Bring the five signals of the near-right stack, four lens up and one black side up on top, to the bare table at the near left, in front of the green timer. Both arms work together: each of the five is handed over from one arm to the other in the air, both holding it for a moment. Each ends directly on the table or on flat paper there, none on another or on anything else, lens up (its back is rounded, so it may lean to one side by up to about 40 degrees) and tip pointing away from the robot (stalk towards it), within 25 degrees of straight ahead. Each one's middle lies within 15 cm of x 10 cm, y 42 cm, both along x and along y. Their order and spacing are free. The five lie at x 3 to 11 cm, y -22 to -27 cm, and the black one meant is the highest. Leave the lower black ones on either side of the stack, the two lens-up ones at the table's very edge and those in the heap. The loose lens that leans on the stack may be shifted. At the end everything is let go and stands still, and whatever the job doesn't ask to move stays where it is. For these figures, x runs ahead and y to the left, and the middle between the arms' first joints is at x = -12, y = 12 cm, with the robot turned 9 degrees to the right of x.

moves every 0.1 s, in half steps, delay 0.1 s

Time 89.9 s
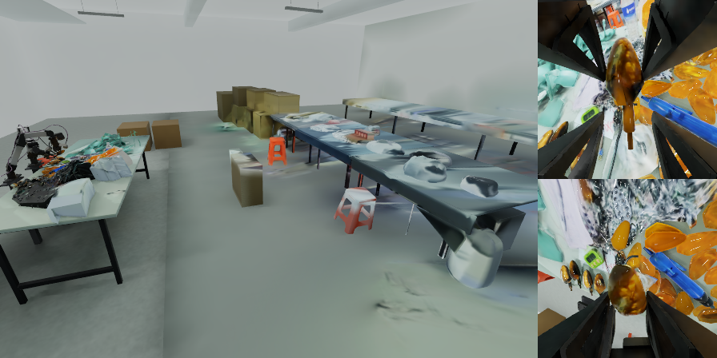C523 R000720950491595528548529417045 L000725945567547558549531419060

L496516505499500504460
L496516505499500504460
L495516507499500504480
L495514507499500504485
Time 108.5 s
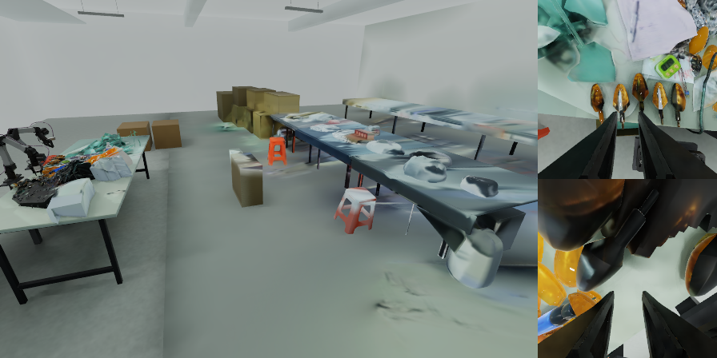C523 R000752866497600500436498423035 L000720999545587519540499408026

R498500482500508494500
R498502482500508494500
R499500485500508494500
R503498484501508492500
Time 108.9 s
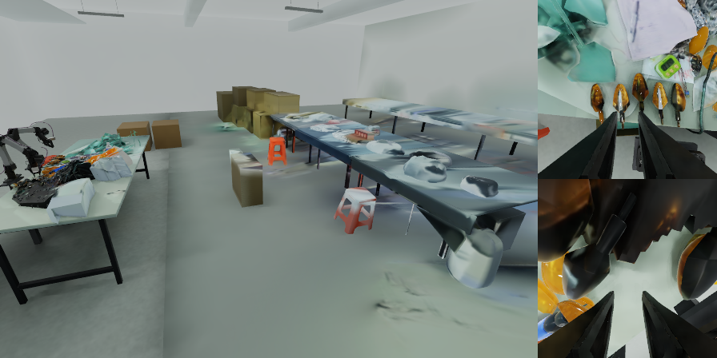C523 R000754863496600500433497426035 L000720999545587519540499408026

R504494489501506492500
R503496491501506492500
R503498491501506492500
R501498490500506494500
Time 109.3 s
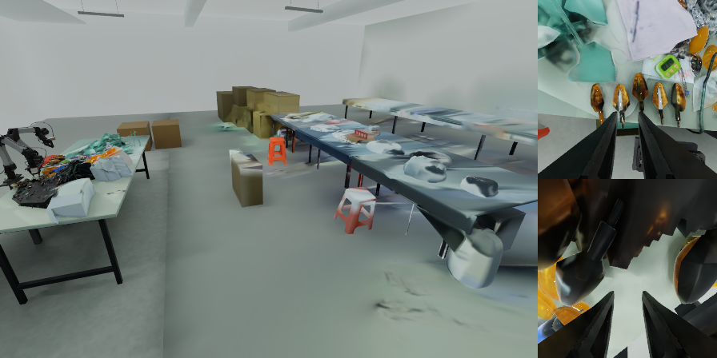C523 R000755861497600500430498428035 L000720999545587519540499408026

R504496495500504494500
R507492498500502494500
R504490499500502494500
R504490499
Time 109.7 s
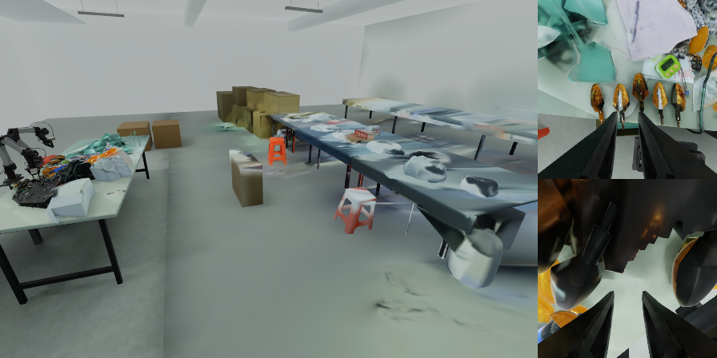C523 R000755860497600500429498429035 L000720999545587519540499408026

R503490499
R503492499
R501496498
hold
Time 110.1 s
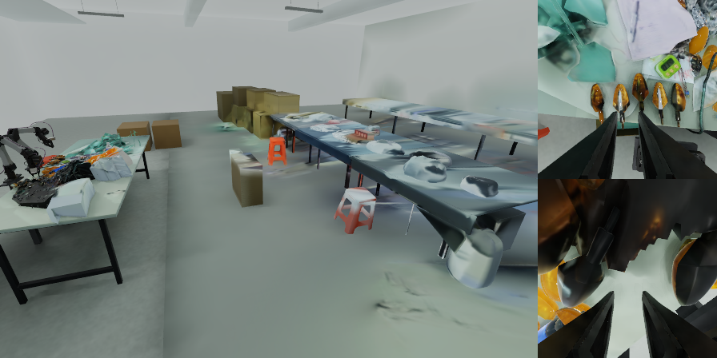C523 R000754860499600500429500429035 L000720999545587519540499408026

hold
hold
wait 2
R501492504500498500522
R499486508500494500522
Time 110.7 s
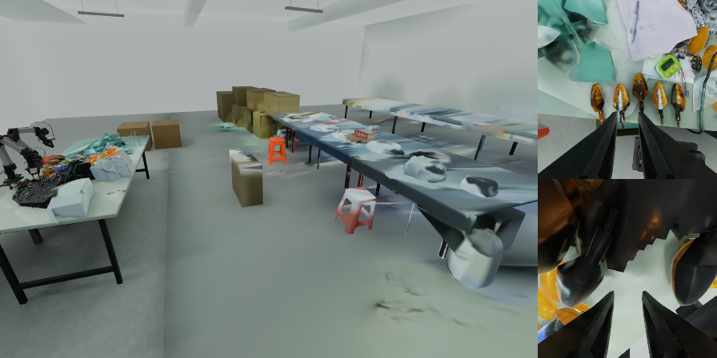C523 R000754860499600500429500430040 L000720999545587519540499408026

R499476525500488500512
R499466540500482500500
R500460566502474501500
R502458579502474501500
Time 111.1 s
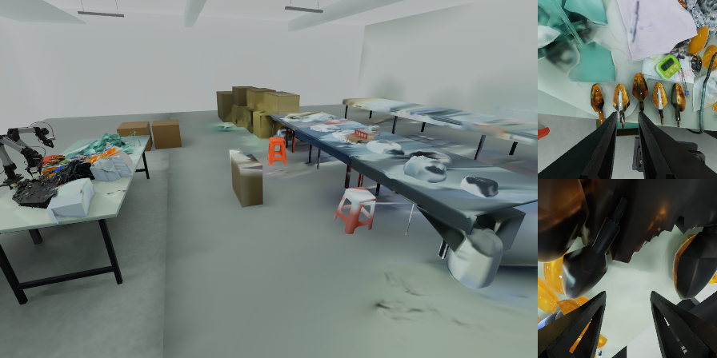C523 R000752863500600500433500426057 L000720999545587519540499408026

R499468563501480503500
R497478563501484503500
R493488561501486504500
R494492566500484506500
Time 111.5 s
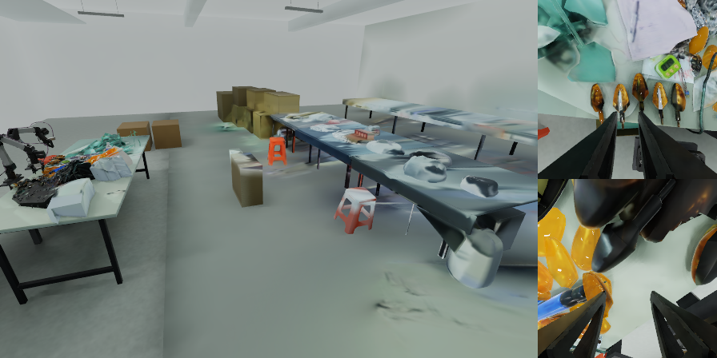C523 R000747873502600501443501418057 L000720999545587519540499408026

R496494552499488504500
R500496542499492504500
R497498537499492504500
R500498536499492504500
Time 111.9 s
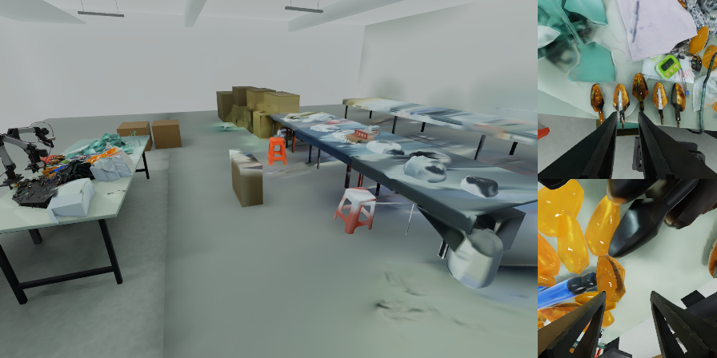C523 R000747881501600500448501414057 L000720999545587519540499408026

R499498532499492504500
R500498530501492504500
R501498526499492504500
R499500525499492504500
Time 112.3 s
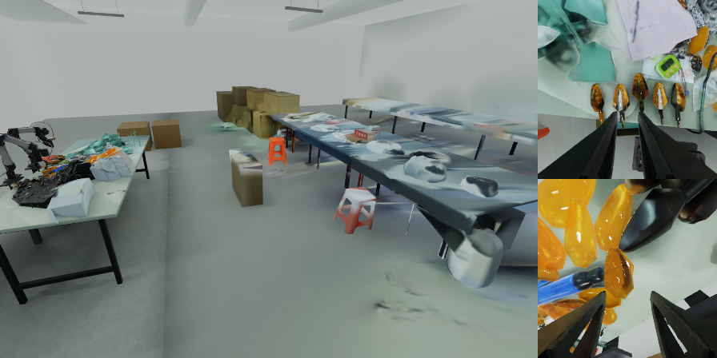C523 R000747885501600500451501413057 L000720999545587519540499408026

R499502527499492502500
R498502525501492503500
R501502520501494503500
R503500516
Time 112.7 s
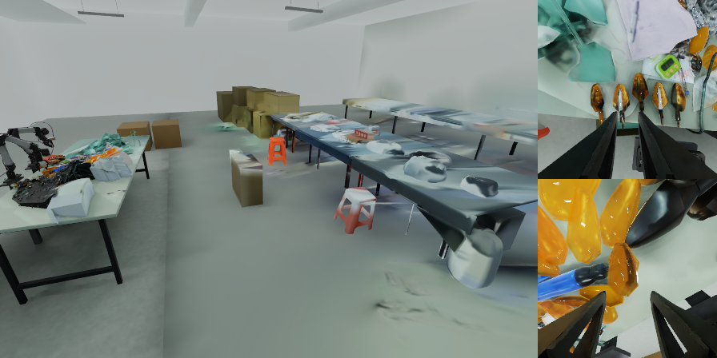C523 R000747887500600500454500411057 L000720999545587519540499408026

R504500514
R505498515
R505498515
R502500513
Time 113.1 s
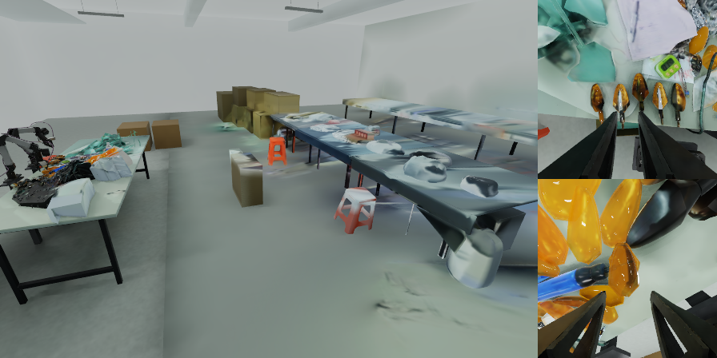C523 R000747887500600500454500411057 L000720999545587519540499408026

R499500508
R496500505
hold
hold
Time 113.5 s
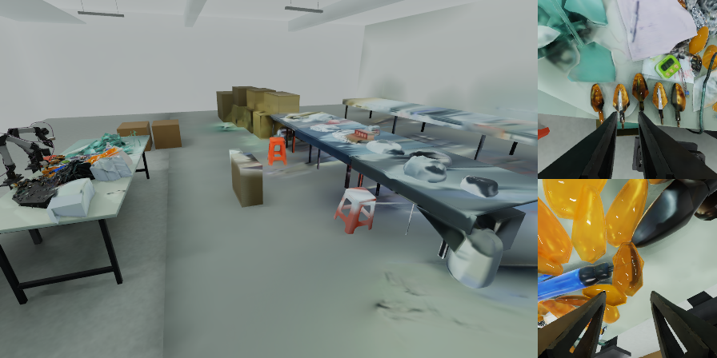C523 R000747889500600500455500411057 L000720999545587519540499408026

hold
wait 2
R498506499
R498514499
R496522501
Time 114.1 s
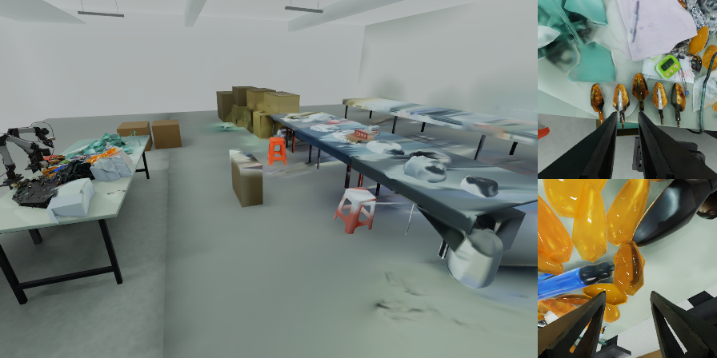C523 R000747889499600501455500411057 L000720999545587519540499408026

R496528501
R494532500
R494526498
R496524499
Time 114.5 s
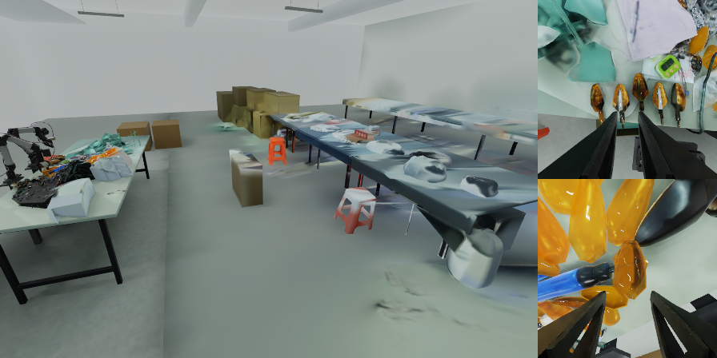C523 R000750890499600501456500410057 L000720999545587519540499408026

R497524497
R495526496
R493528495
R495524496
